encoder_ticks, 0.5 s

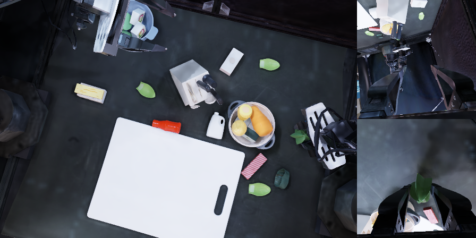R joints -40 -15 59 1 38 104, 141 -294 38, 8 9 -99, -80 -59 -12, 34. L joints 45 -12 20 -43 44 -108, 219 82 298, 8 -79 -61, 98 -3 18, 55. Camera 8 7 804, 12 3 -99, 24 -97 1
1597,1873,2722,2055,2482,3235,34,2557,1914,2275,1556,2552,814,55

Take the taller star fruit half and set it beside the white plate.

1601,1883,2721,2051,2483,3244,12,2557,1914,2275,1555,2552,814,55
